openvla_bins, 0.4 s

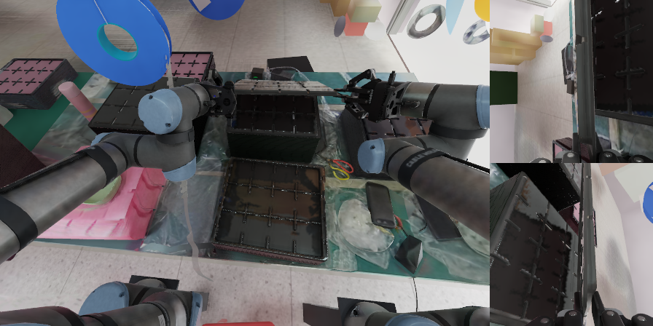R 276 -207 600, -60 -34 72, -5 -89 -46, 13. L -67 -226 637, 30 -44 85, -1 89 46, 13. Camera 750, -4 -54 -84

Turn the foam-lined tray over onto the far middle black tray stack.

127 128 147 137 131 122 1 127 128 147 137 127 127 0
